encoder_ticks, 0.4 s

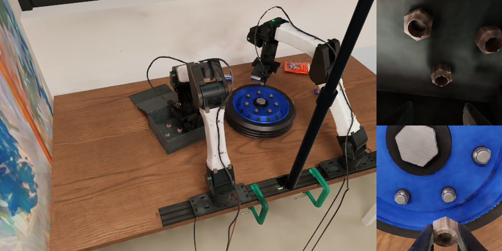R joints 21 133 133 -89 -1 -114, 422 -98 145, -1 0 -100, 73 68 -1, 20. L joints 1 115 83 -67 4 -18, 328 253 53, -18 -7 -98, 36 -93 0, 41. Camera -487 511 912, 68 -21 -70, -29 -96 0
2284,3558,3557,1034,2039,754,20,2065,3361,2988,1281,2095,1845,41

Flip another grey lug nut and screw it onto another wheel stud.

2286,3555,3543,1039,2043,755,13,2067,3377,3004,1280,2092,1829,42
